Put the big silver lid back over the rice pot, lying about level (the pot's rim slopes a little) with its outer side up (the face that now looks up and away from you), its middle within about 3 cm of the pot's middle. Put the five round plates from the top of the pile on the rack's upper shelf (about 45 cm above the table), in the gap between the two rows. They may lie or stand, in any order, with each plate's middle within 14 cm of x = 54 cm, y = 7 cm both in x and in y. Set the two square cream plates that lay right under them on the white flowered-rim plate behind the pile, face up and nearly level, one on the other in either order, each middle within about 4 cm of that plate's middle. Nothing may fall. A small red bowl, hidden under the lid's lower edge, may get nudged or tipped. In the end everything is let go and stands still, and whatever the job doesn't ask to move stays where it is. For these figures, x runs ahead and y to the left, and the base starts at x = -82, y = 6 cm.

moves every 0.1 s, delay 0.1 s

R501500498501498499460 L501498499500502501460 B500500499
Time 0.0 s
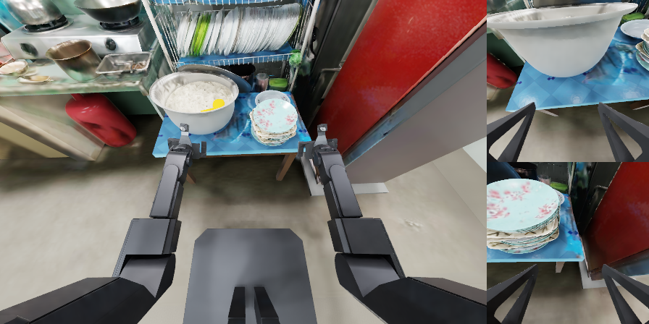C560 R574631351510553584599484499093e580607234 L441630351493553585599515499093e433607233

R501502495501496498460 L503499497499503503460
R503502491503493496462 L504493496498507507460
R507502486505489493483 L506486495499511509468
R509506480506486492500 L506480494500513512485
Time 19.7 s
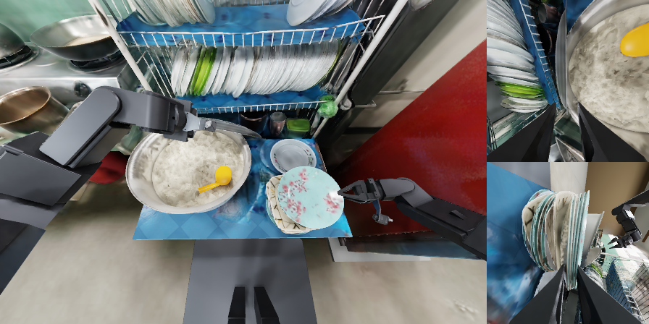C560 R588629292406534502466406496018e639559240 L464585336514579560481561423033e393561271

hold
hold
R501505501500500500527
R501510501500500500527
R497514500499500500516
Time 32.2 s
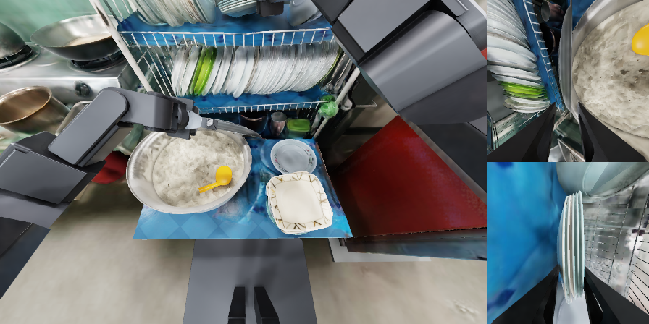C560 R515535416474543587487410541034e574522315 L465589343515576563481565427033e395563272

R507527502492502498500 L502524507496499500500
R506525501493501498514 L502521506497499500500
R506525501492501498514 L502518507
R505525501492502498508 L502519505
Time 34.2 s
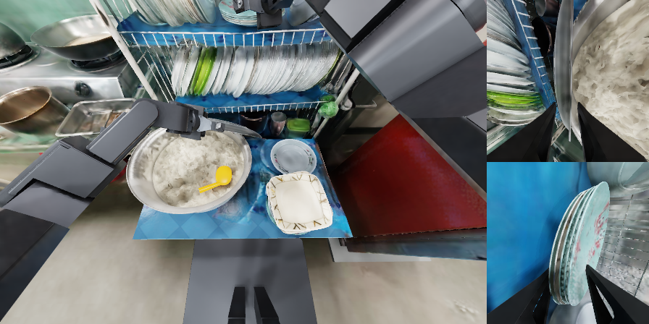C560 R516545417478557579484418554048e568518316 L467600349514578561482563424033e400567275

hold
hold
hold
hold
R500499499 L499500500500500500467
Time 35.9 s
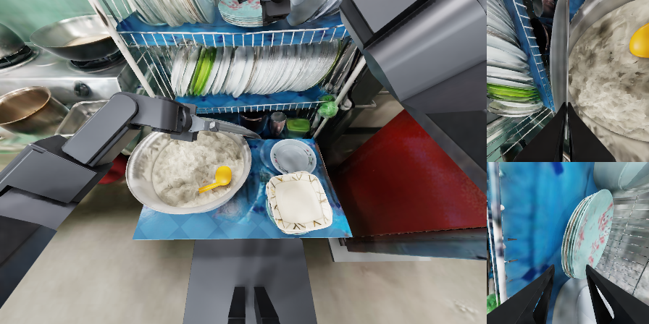C560 R520534402481566573481425563048e577521314 L464589337513581557483558421004e394562271

R512482471502499502500 L493466479503502500497
R509492477 L494472484503502500497
R512498475502499501486 L494471486504502500497
R515498470502498501486 L493468484504501499497e480470494
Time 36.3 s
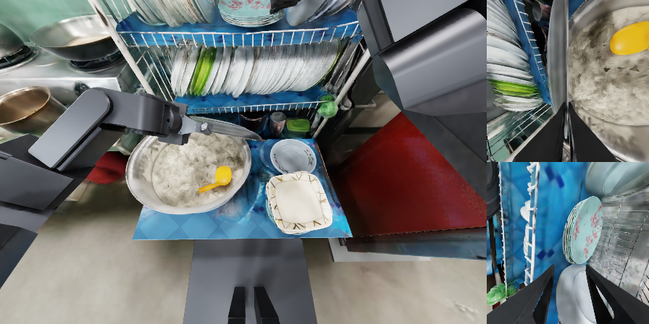C560 R523530393480565573481424562042e583526312 L462584331513582556482557420005e389558268

R515500474502497502493 L494469486505502499496e480467495
R520507476502498502500e531517486 L494472484506503502497
R521511473502497501500e537516483 L498475481505503500497
R526516473503497498500 L499475479505504499497
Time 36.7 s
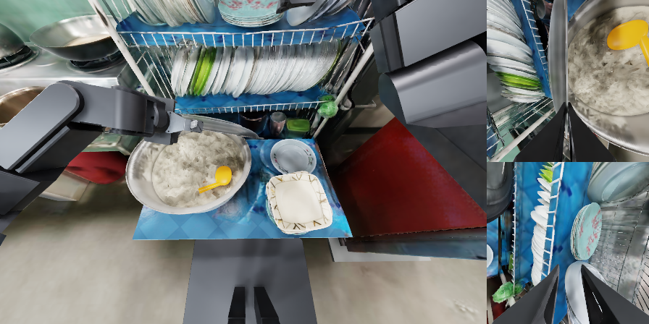C560 R529530381473561574481421558034e593534307 L458577325512580559483560422004e383549264

R523522473502496499500 L497477477507503499497e482477482
R519523470502494500500 L496480477508503498497e482478478
R522520469502494501500e537516474 L494485473508504500497
R526518471502496501500e539512471 L496490473509503499498
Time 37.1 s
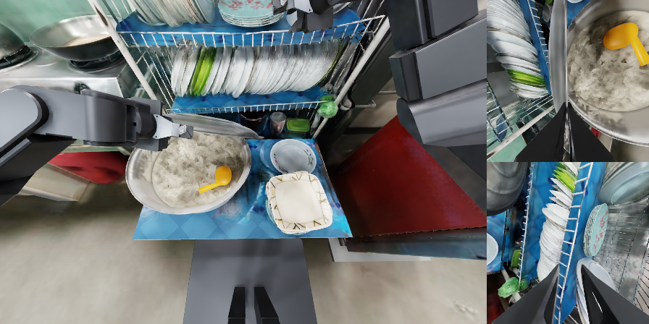C560 R534537372466560573478420555034e604540301 L455572319514576564484566426003e378545258

R527519471502496499500 L497494472509503499498
R520524469501494499500 L497496471508503499498
R520524469502495500500 L497498472509503499498
R525518470503496500500 L497501472509503499498
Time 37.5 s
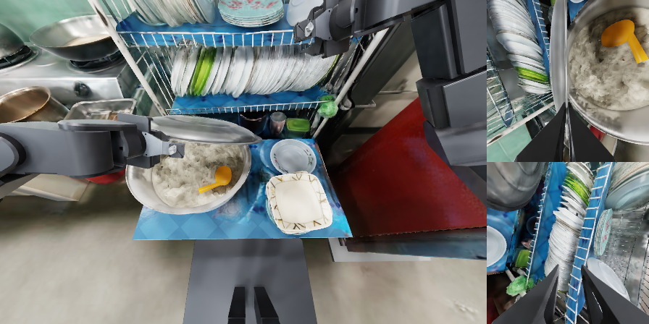C560 R542544361460558571474419552034e617544290 L453574312515567572484574434003e374542247

R526518470502496500500e533507462 L498503471508503498498
R524518470502496500500e532503461 L498504472507504498498
R526519470502496499500 L498506473507504499498
R522522468501495499500 L499507474506503499498
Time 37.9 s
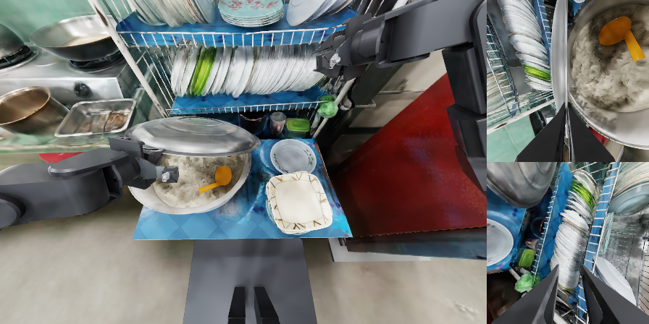C560 R550550350454555569471417547034e628547276 L450578304518558580485582444003e371537236

R523520469502495500500 L501508474505503498498
R524518469502496500500 L501509476506503499498
R525520468501496499500 L500510477506503498498
R522519469502496499500 L500511480505502498498
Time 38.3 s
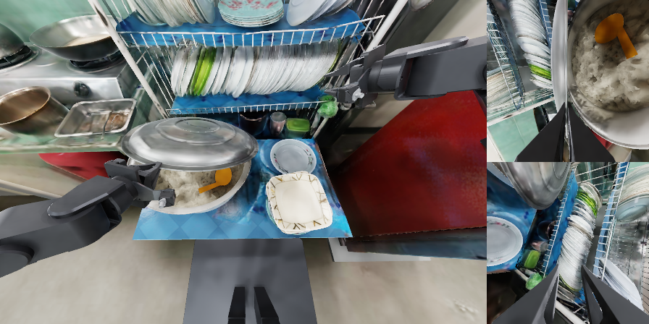C560 R559557338447552567470414542034e639546258 L448583295520548585486588454003e369533230

R522520469501496499500 L497513483505502499498
R522521468501496499500 L496513485505501498498
R522523470501497499500 L495513486505501499498
R520526469500497498500 L496513487505501499498
